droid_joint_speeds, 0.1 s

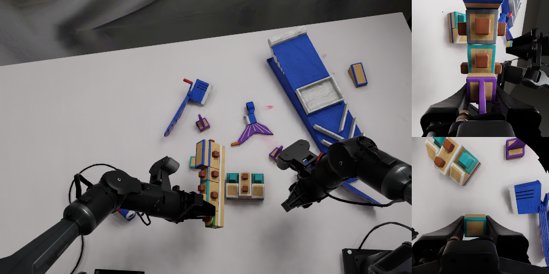R joints 25 77 -38 18 51 -16, 170 -153 94, -4 27 -96, 51 -82 -25, 31. L joints -18 81 -33 -65 53 26, 147 61 138, -10 -75 -65, -7 -65 76, 31. Camera -4 -1 843, 42 6 -91, -8 -99 -10

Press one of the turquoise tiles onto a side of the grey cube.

[0.11, 0.08, -0.29, 0.31, 0.04, 0.45, 1.00, 0.00, 0.00, 0.00, 0.00, 0.00, 0.00, 1.00]
